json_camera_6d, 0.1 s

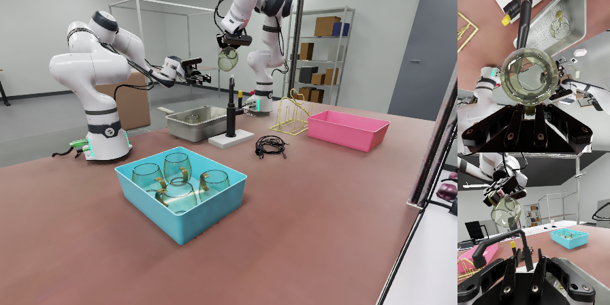R -123 -368 1223, 51 44 -74, -86 32 -40, 44. L -14 -497 1151, -28 34 90, -95 2 -31, 18. Camera 429, 1 -91 -40
{"right": {"position": [-0.123, -0.368, 1.223], "rotation": [-0.059, -0.843, -0.535, -0.858, 0.317, -0.405], "gripper": 0.044}, "left": {"position": [-0.014, -0.497, 1.151], "rotation": [0.127, 0.941, -0.315, -0.950, 0.024, -0.310], "gripper": 0.018}}

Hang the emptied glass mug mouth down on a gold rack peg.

{"right": {"position": [-0.138, -0.347, 1.216], "rotation": [0.087, -0.672, -0.735, -0.846, 0.339, -0.411], "gripper": 0.044}, "left": {"position": [0.035, -0.498, 1.169], "rotation": [0.024, 0.900, -0.436, -0.973, -0.079, -0.216], "gripper": 0.000}}
